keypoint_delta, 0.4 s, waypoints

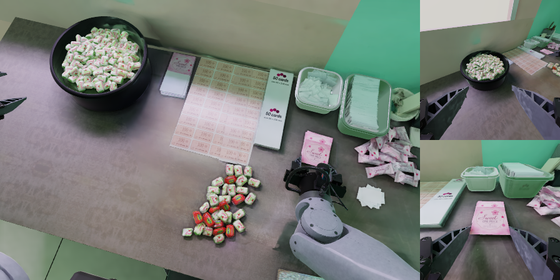R 266 835 280, 25 55 79, 95 0 -30, 66. L -431 648 387, 60 57 57, 69 0 -73, 83. Camera 846, 0 92 38, 100 0 0

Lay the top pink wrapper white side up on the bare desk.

R498478492502503496495497504
